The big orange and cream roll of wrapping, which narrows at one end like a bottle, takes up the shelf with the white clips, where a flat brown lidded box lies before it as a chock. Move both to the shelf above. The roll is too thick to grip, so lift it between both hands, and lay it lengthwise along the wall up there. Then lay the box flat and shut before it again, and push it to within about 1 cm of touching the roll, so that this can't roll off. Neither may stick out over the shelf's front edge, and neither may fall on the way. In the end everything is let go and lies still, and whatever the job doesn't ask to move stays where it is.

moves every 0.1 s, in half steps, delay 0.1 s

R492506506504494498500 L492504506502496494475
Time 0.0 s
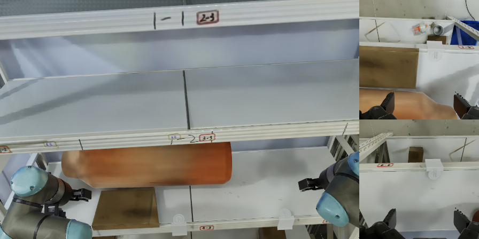C538 R606707413498588547400498498088 L400705406499588548400502495088

R485510513508486494500 L485510513503490488475
R469518523518474489500 L469520525507482478477
R459522528521468485500 L461526534511476472494
R448528536527460481500 L452530542512472465500
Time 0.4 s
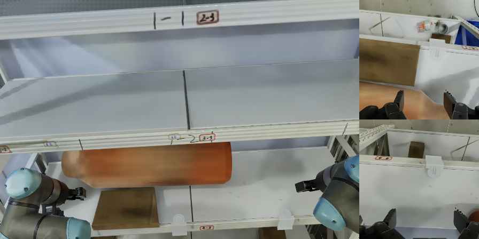C538 R601710416496584554401505485088 L395707410505585552402514486063

R444528541527456479500 L450530546514470463500
R442530545529454479500 L446530548514468461500
R442528545529454481500 L446530550514466459500
R442528545531454481500 L446530550514468459500
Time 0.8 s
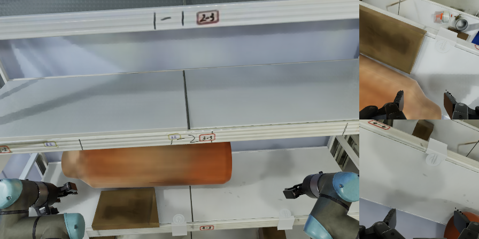C538 R591716424490574567410522462088 L386712419513578561413538470063

R442526545531454479500 L446528552514468459500
R442526547529454479500 L446526552514468461500
R440524547529454479500 L448524552512468459500
R440522549529454481500 L448524552512468461500
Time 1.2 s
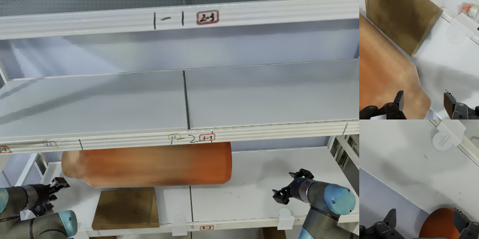C538 R581720432478563575429542444088 L376716428518568571432561459063

R440522547529454481500 L448524554512470459500
R442522549529454479500 L450522556514468461500
R442522549529454479500 L450522556514468461500
R442520551531454479500 L450518556514468461500
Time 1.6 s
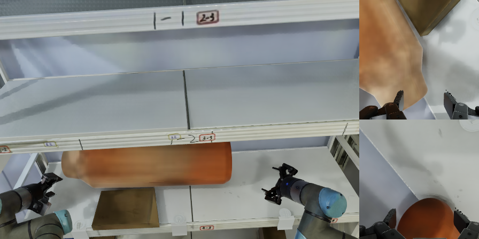C538 R571724441463552577453561437088 L367720438518556581458579455063

R442518549529454481500 L450518556512470461500
R442516549529454481500 L450516556514470461500
R442514551529454479500 L452514558514470461500
R448512546527460481500 L456512552512472465500
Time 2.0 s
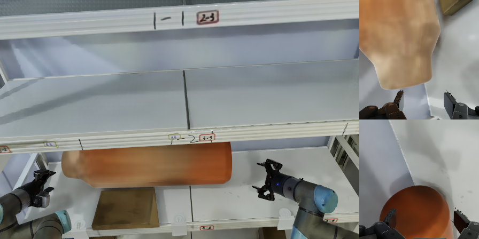C538 R560727449448544573480577440088 L358723448515544588488589457063

R454510540523464483500 L462510546511476470500
R465508530518474489500 L471508533507482478500
R473504523514480491500 L477506527505486482500
R487502513508490496500 L487502515502492492500
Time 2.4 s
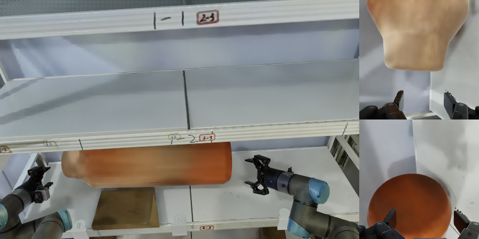C538 R553729455438540568497585448088 L353724455510538592507592461063

R494498506504494498500 L494502506
hold
hold
hold
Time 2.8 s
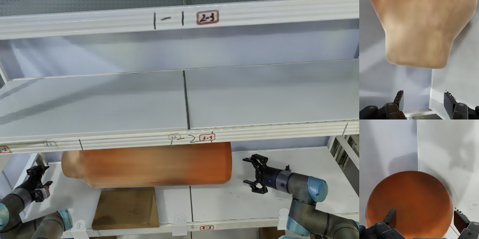C538 R553728456437539567500586449088 L352725456509537592509592462063

hold
R495504516 L503504516500502500500
R489508530 L507508532
R480514555 L513512558500506500500
R475516565 L515516567500508500500
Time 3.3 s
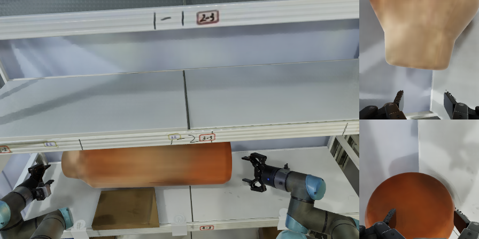C538 R551730461437539567499586449088 L353726460510537592509592462063

R469516573 L517516575500510500500
R467516572 L523518573500512500500
R468512557 L527514559500512500500
R470508543 L526512545500514500500
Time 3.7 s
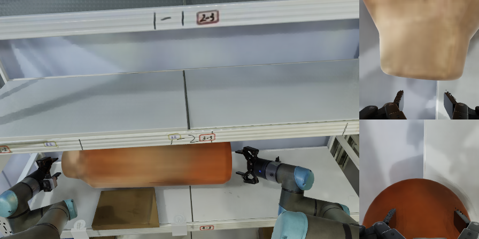C538 R546732474437539567499586449088 L357728473516537591506592462063

R473504525 L525508527500512500500
R475502517 L523504519500512500500
R480502507 L520504507500508498500
R484500503 L516502503500508498500
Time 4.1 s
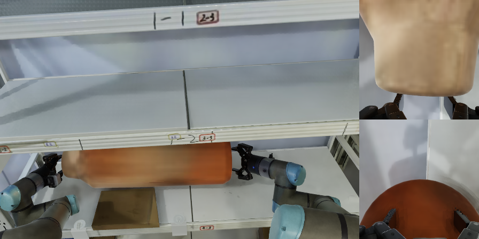C538 R542733477437539567499586449088 L361729477523537590503592461063

R492500500 L510502502
R492500498 L506502502
R494500498 L504502502
R496500498
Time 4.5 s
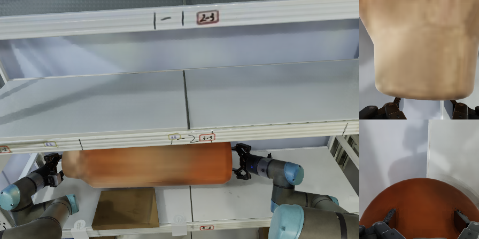C538 R541733478437539567499586449088 L362729477524537590503592461063

R496500498
R496500498
R496500498
R496500498
R492500498 L506502502
R490500498 L510502502
R490496498 L510498502
R492492496 L510494500
R496480492 L512482495
R498470490498498500500 L516472493498502500500
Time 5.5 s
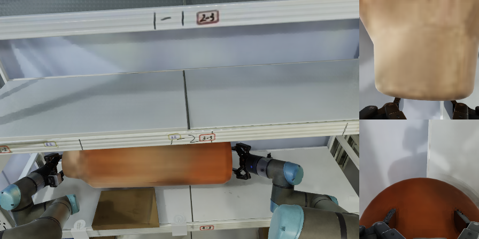C538 R541732478437540567499586449088 L362729477524537590503592461063

R499454482 L517456487
R501448478498498500500 L519450483496502500500
R501444468498498500500 L519446475
R498448464496498500500 L517448469496502500500
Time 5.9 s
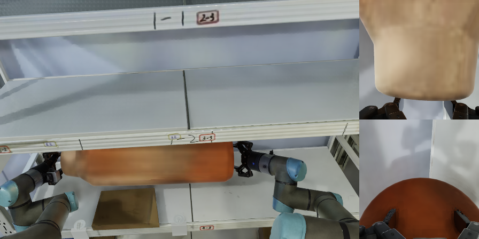C538 R543725475438542566499584447088 L363721474523540589503591459063

R497456466496498500500 L515458469
R495466468 L511466472496502500500
R493480480 L511482485
R491488488 L510490494
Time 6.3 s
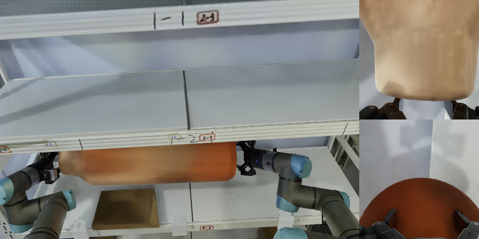C538 R543719470438543566500583445088 L364716469523542588503590456063

R492494496 L508496502
R492494496 L508496502
R492494496 L508496502
R492494496 L508496502
R492494496 L510496502
R492494496 L510496500
R491488486498498502500 L510490492498502498500
R493480478 L511482481
R492466458494498502500 L510468462494502498500
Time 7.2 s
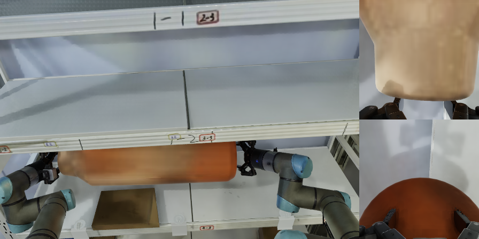C538 R543718469438544565499582443088 L364715468523543587503589455063

R494460446492496500500 L512462447492502500500
R493454422488496501500 L511456421488502501500
R492454408486496501500 L510456407486502499500
R487454396484496501500 L505458394484500499500
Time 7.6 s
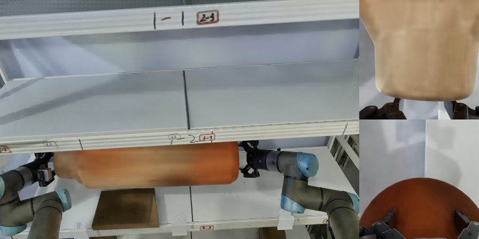C538 R544712457437549561500578437088 L364708455522549584503586449063

R488460398482496501500 L505462394482502499500
R487466396482496501500 L505468390480502499500
R487468396482496501500 L503470390480502499500
R487468396480496501500 L503468392480500497500
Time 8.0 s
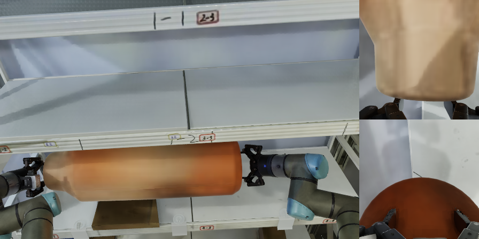C538 R543707439437556554501570428088 L363703435522560577504578438063

R486468399480496501500 L501468392482500497500
R486466399480498501500 L501466392480500497500
R486466399480498499500 L501466392480502499500
R486460399478498499500 L499460394480502499500
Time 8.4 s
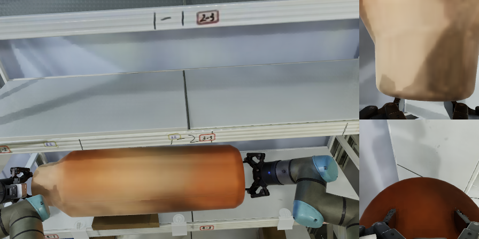C538 R541702421436563545501559419088 L362699416521570569506569428063

R484458399478496501500 L497458396480500499500
R484452401478496501500 L498450398478500497500
R484448403478498501500 L498446400478500497500
R484438405478498499500 L498438404478502497500
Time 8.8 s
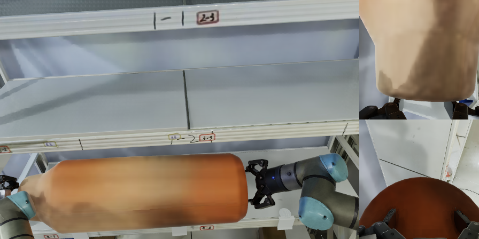C538 R539694403436569534503546411088 L360691397521579558507558419063

R484434407478498501500 L496434408478500499500
R484426413478498501500 L498424416478502499500
R486420417478500501500 L498422420478500497500
R487412427480500499500 L499412432480502497500
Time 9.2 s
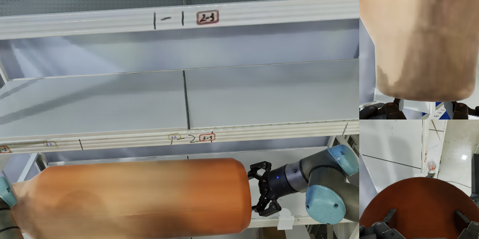C538 R538682387436574523504533406088 L359679381521586546507545411063

R489406432482500501500 L501408438482500497500
R488398448486498501500 L502398452488502497500
R490394456492498502500 L502396460492500496500
R489390474500500502500 L503390478500502498500
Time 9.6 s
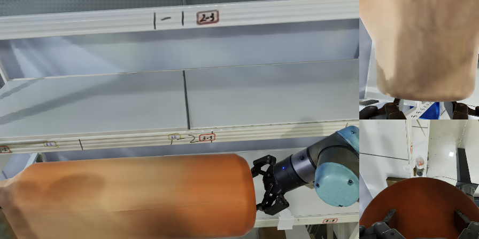C538 R536664377437576516504523403088 L357662371522590537507537407063

R491390482508500502500 L503390488506500500500
R492388500516500501500 L504388502516502499500
R492386508522500503500 L507386512522500497500
R493388522526500503500 L507388526528502499500
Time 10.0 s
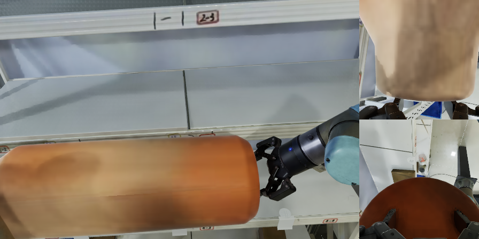C538 R536645376437574521504531405088 L357642370521588543507543410063

R493390530530500503500 L509390534532502499500
R496394542534500503500 L510394544534502501500
R498396546536500502500 L512394550536502498500
R501402558536500502500 L517400561538502498500
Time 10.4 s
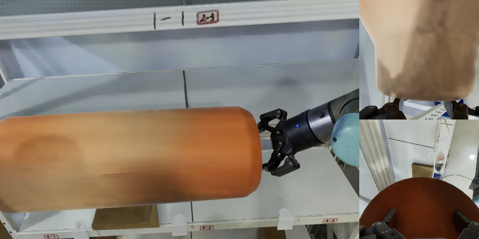C538 R536626383436568536503549413088 L357623377521578560506560420063

R503406564536500502500 L519406569538502498500
R505426564532500503500 L521424567532502501500
R505440558528500503500 L521436559526502501500
R504462544518500501500 L520458543520502499500
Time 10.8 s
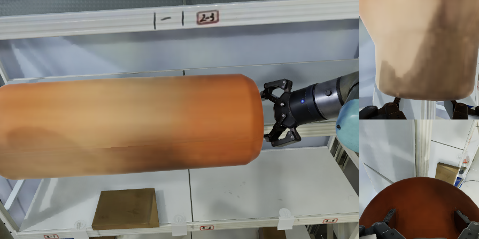C538 R538612395436559549502565424088 L359610389521564574505574433063

R499470532514498501500 L518468535516502499500
R497486514506498502500 L515484515508502500500
R494492504 L512488505
R494496496 L510494498
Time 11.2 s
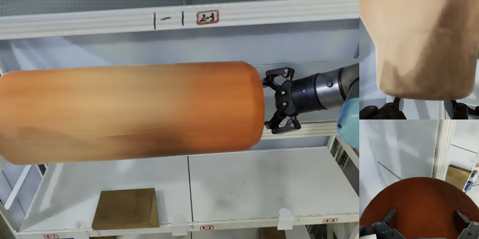C538 R539609400436556552502569428088 L360606393521560577505578438063

R492494494 L510492498
R492494494 L508494500
R492496494 L508494500
R492496494 L508494500
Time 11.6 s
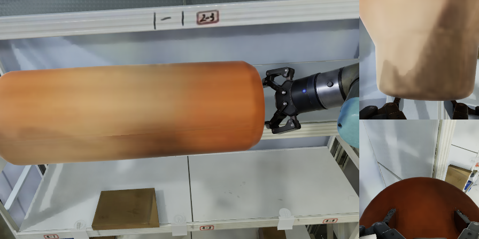C538 R539609400436556552502569428088 L360606393521560577505578438063

R492496494 L508494500
R492494494 L508494500
R492494494 L510494500
R494490504506500500500 L512488509504502498500
R497484514508500500500 L515482519508502500500
R501476532512500501500 L518474535512502499500
R504470542514498501500 L520470547516502499500
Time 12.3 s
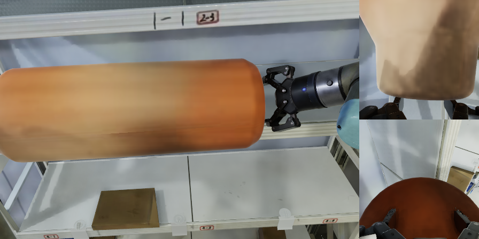C538 R540607403436555554502571430088 L361605397521558579505580440063

R511468562518498503500 L529462563518502499500
R515468569518498501500 L531462573520502499500
R519472577518498501500 L536466581518502501500
R517476579518498501500 L534472581518502499500
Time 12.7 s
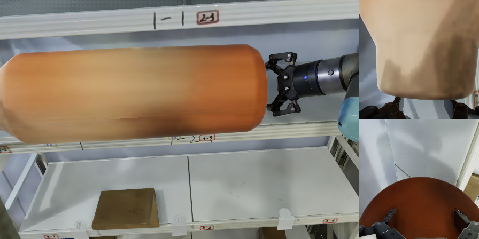C538 R544602416436549559502578438088 L365599410521549585505586449063

R520484581516500501500 L536480583516502501500
R518488581516500501500 L534488585516502499500
R520494581516498501500 L536496587514502499500
R518498581516498501500 L534498587516502499500
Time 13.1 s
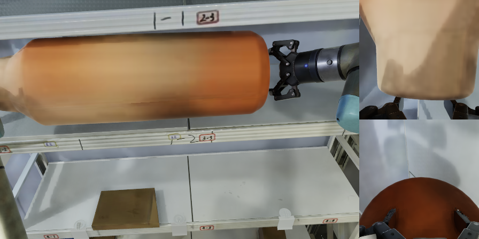C538 R549601431436543564501584446088 L370597425521540589504591458063

R520500581516498501500 L536502585516502499500
R520502581514498501500 L536504587516502499500
R522506581514498501500 L538508584514502499500
R519508579514498501500 L538510586512502499500
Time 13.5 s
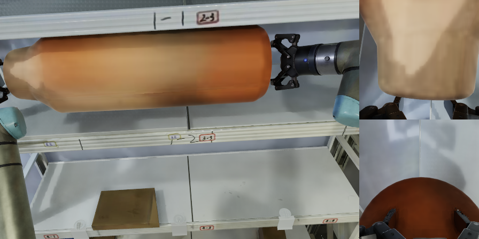C538 R554602447436537567501588453088 L375598440521532592504594467063

R521512579512498501500 L538514584510502500500
R521512577510498502500 L538514584510502500500
R521512577508498502500 L540514582508502500500
R521510577506498502500 L540514582
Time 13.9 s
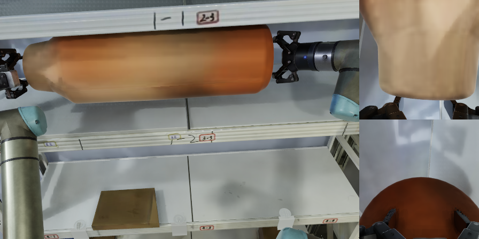C538 R559605462436532570501591459088 L380601455521526594504596472063

R523510579 L542514582
R523508577500498500500 L542512582498502500500
R523508569496498500500 L541510576
R521508561494498500500 L539510568494502500500
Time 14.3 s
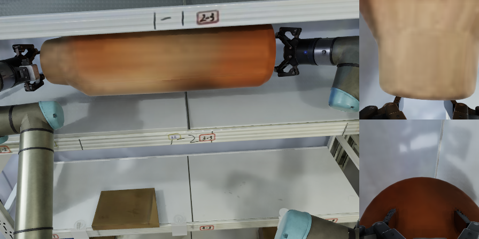C538 R566608477436532570500591459088 L387603470521527594504596472063

R516506547494496500500 L534510553494502498500
R512506540 L532508545494502498500
R507504528496498500500 L527508533
R505506522 L525508527496502500500
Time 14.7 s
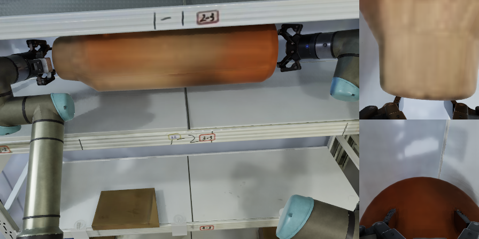C538 R570610485435534568501589455088 L391605479521530593504595469063

R503502512 L521508517
R498504508500498500500 L519506513
R496498502 L516506507
R494498498 L512504505
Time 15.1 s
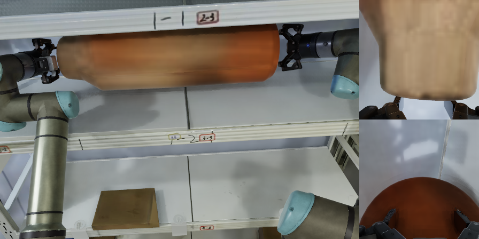C538 R571611488436535568501589454088 L392606481520531593504594468063

R492496496 L510502504
R492496496 L510502504
R492494496 L510502502
R492494496 L510502502
R492494496 L510502502
R492496496 L510500502
R492496496 L510500502
R498496496 L504500500
R504496496 L498500500
R516496491 L486500495
R526496491 L474500493
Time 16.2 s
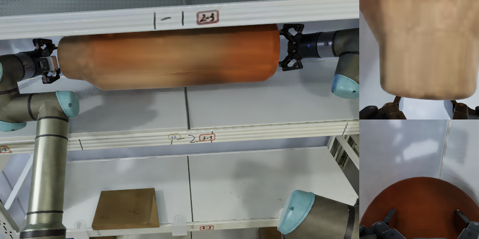C538 R572610487435535567501589454088 L392606481521531593504594467063

R537498480 L463502480
R541496468 L461502470
R529498475 L473502475
R511498487 L487498487
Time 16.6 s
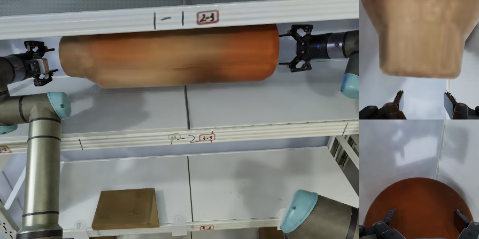C538 R579610483435535567501589454088 L386607477521531593504594467063

hold
hold
hold
hold
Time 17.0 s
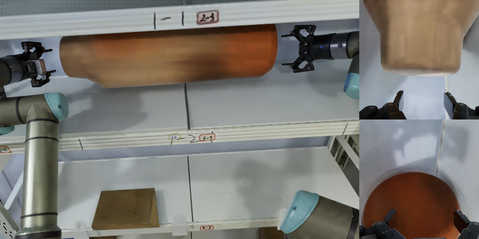C538 R579610483435535567501589454088 L386607477521531593504594467063

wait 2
R505502478500502498478 L497498484500500500524
R510504458500504498478 L497498468500500500524
R527524435500514496478 L493498428498500500523
R537544430500522494494 L492496402500500500510
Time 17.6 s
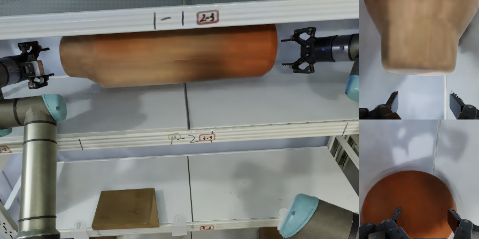C538 R581611477437536569501589454065 L385606471521531592504594467088

R516550405495530486500 L493496378
R487542388493530480500 L494498374
R452522374489524478500 L497500390
R436510373487516481500 L498500406
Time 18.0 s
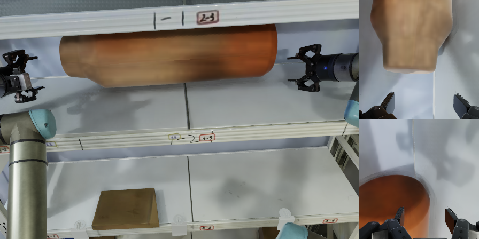C538 R580620459455544577501587451066 L384606449521531593504594467087

R424500373485508483500 L499500428
R420500373485506483500 L499502432
R419506377485504485500 L499502438
R416510376485502485500 L499504438
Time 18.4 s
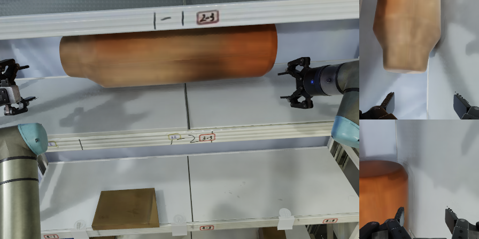C538 R566620436464556575508582443066 L384606437521531593504594467087

R421526379487502487500 L499502440
R421536381487500487500 L499502442
R425558389487502489500 L502502444
R427572395487500489500 L502502446
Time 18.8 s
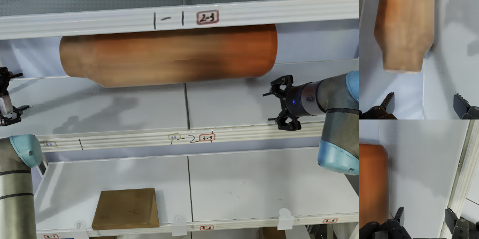C538 R552626414469564570514576436066 L384606426521531593504594467087

R432596411490500490500 L502502452
R432604421492500490500 L500502458
R431616443492502492500 L499502472
R430620457492502492500 L499502484
